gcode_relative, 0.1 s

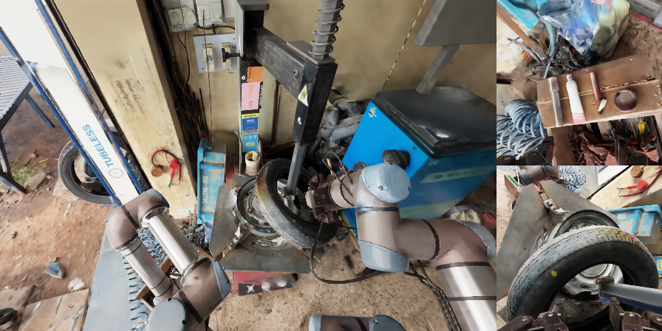R 327 -104 1054, 43 22 -87, 85 23 48, 52. L 361 483 353, 30 24 -92, -59 -71 -38, 69. Camera -72 74 1627, 69 4 -72, 6 -100 0

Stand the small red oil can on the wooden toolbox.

T1 G91 G1 X0.0 Y0.0 Z0.0 A0.0 B0.0 C0.0 S51.7
T2 G91 G1 X0.0 Y0.0 Z0.0 A0.0 B0.0 C0.0 S68.9
